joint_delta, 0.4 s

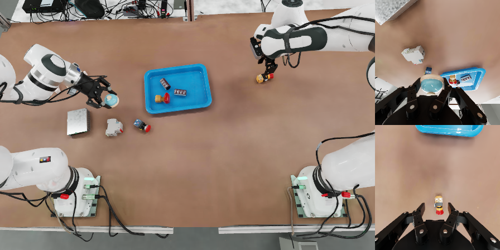R joints 4 14 14 -124 -2 137 -84, 523 -342 118, -3 3 -100, 97 24 -2, 70. L joints 10 -8 -16 -153 -50 126 -46, 355 372 137, -15 -57 -81, 98 -22 -3, 67. Camera -144 -28 1029, 38 5 -92, 0 -100 -6

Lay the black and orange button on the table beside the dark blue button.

R494524486492463542474499 L559456569476571432574460
